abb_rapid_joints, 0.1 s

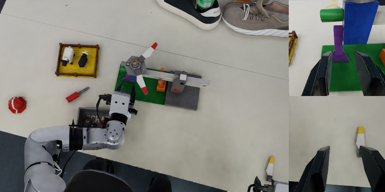R joints 37 -49 -49 -10 41 39 43, 187 -375 80, 78 9 -61, 9 -100 -3, 40. L joints -43 38 -72 -10 -59 -6 72, 350 70 72, 97 7 -23, 6 -100 -3, 30. Camera 79 -60 947, 28 8 -96, 27 -96 0
T_ROB_R: MoveAbsJ [36.7,-49.3,-49.2,-9.9,40.8,39.3,43.2], vmax, fine, tool0;
T_ROB_R: g_MoveTo 39.8;
T_ROB_L: MoveAbsJ [-43.0,37.6,-71.9,-10.1,-58.8,-6.3,72.2], vmax, fine, tool0;
T_ROB_L: g_MoveTo 29.7;

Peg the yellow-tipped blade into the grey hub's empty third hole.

T_ROB_R: MoveAbsJ [36.0,-52.0,-47.6,0.1,37.2,37.2,44.6], vmax, fine, tool0;
T_ROB_R: g_MoveTo 38.8;
T_ROB_L: MoveAbsJ [-41.3,41.8,-75.0,-18.0,-53.8,-6.2,72.5], vmax, fine, tool0;
T_ROB_L: g_MoveTo 26.2;
